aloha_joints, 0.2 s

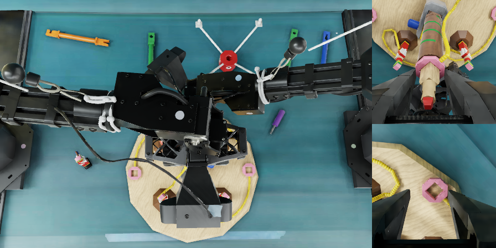R joints -7 25 4 -6 51 40, 78 3 42, 12 15 -98, 71 -70 -2, 41. L joints -6 24 -28 0 94 81, -50 -8 213, 1 0 -100, -2 100 0, 29. Camera -160 12 775, 28 -1 -96, 0 -100 1
[-0.111, 0.416, -0.489, 0.005, 1.641, 1.420, 0.42, -0.123, 0.434, 0.077, -0.097, 0.889, 0.701, 0.58]

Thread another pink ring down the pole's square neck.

[-0.111, 0.416, -0.489, 0.005, 1.641, 1.420, 0.27, -0.126, 0.459, 0.099, -0.093, 0.869, 0.699, 0.60]
